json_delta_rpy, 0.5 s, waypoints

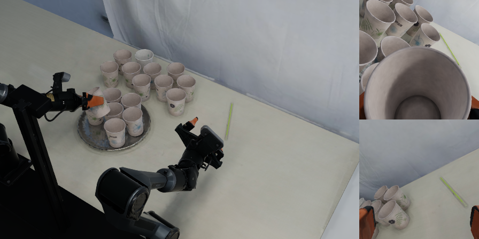R 311 -255 211, 95 21 -22, 4 -82 -57, 91. L 270 136 173, 81 -45 -39, -17 -81 57, 66. Camera -496 -666 1215, 59 36 -72, 53 -85 0

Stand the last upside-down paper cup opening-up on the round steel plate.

{"right": {"position": {"x": -8.2, "y": -22.9, "z": 3.4}, "rotation": {"roll": -19.1, "pitch": -4.8, "yaw": -1.6}, "grip": 0.92}, "left": {"position": {"x": -16.8, "y": 10.9, "z": -21.0}, "rotation": {"roll": 18.8, "pitch": -1.7, "yaw": -4.6}, "grip": 0.59}}
